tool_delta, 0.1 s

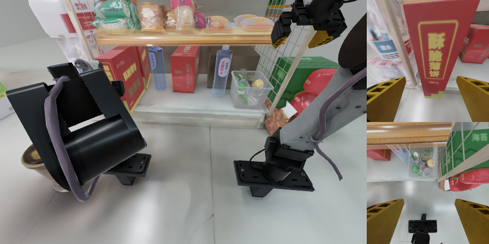R 338 103 470, 6 88 47, 99 -1 -11, 94. L -315 247 513, 0 21 98, 100 1 0, 94. Camera 422, -2 66 75, 100 2 0

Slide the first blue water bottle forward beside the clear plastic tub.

R500500500 L498543483493500500501
